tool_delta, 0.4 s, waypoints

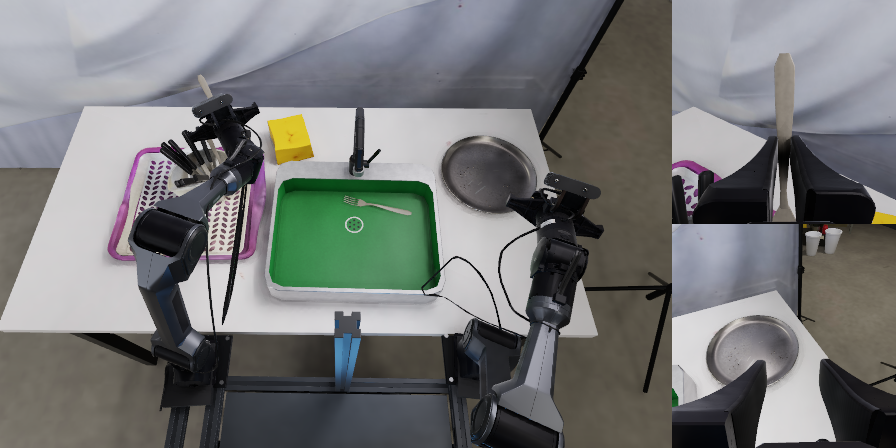R 417 686 419, 37 50 78, 91 -1 -42, 39. L -282 715 690, -46 19 87, 88 -6 48, 10. Camera 974, 0 88 47, 100 0 0

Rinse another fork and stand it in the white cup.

R501499500500500500501 L501476506514501500490
